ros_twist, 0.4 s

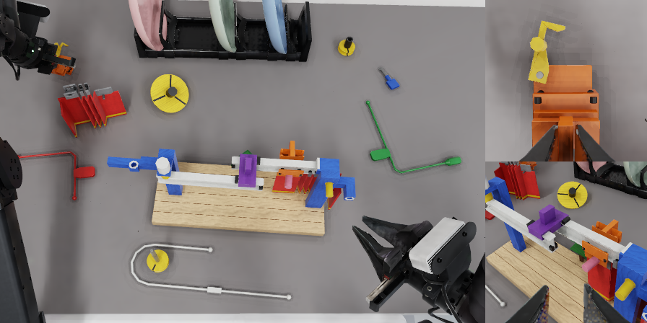R 165 -186 272, 68 63 -39, 64 -76 -12, 20. L 580 384 67, 40 -10 -91, -25 -97 -1, 8. Camera -5 9 853, 42 -4 -91, 0 -100 4

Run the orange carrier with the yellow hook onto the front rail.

right_twist: {linear: {x: 0.000, y: 0.000, z: 0.000}, angular: {x: 0.00, y: 0.00, z: 0.00}}
right_gripper: {position: 0.019}
left_twist: {linear: {x: 0.002, y: 0.000, z: 0.057}, angular: {x: 0.00, y: 0.00, z: 0.00}}
left_gripper: {position: 0.000}
